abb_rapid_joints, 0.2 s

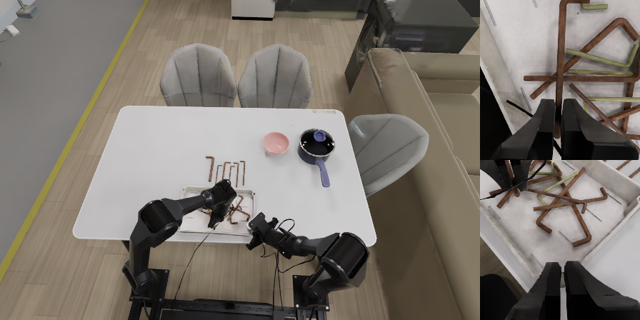R joints 46 86 -15 1 -21 -2, 203 -80 54, 48 50 -72, 72 -69 0, 2. L joints -46 114 -75 6 64 -116, 245 61 48, -2 18 -98, 91 -40 -9, 5. Camera -140 -42 1045, 56 2 -83, 4 -100 0
T_ROB_R: MoveAbsJ [46.1,86.1,-15.2,1.3,-20.9,-1.5], vmax, fine, tool0;
T_ROB_R: g_MoveTo 1.9;
T_ROB_L: MoveAbsJ [-46.2,113.8,-75.2,6.3,64.1,-116.1], vmax, fine, tool0;
T_ROB_L: g_MoveTo 5.1;

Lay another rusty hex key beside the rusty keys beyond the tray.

T_ROB_R: MoveAbsJ [46.0,86.1,-15.3,1.0,-20.2,-1.3], vmax, fine, tool0;
T_ROB_R: g_MoveTo 2.5;
T_ROB_L: MoveAbsJ [-46.6,110.5,-76.4,6.1,67.5,-115.6], vmax, fine, tool0;
T_ROB_L: g_MoveTo 0.0;
